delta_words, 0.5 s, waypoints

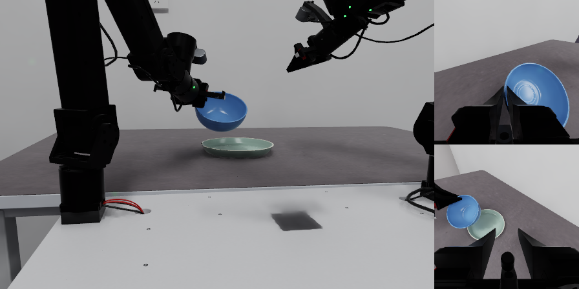R 202 -36 881, -53 55 65, 68 -18 71, 46. L -50 51 863, 22 32 92, 96 12 -27, 6. Camera 196, 0 19 98, 100 -1 0

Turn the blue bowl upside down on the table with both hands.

R left 42 up 21 away 24 tipnear 3 ccw 10 tipright 13 close 1 L right 34 up 48 away 28 tipaway 17 tipleft 4 close 6
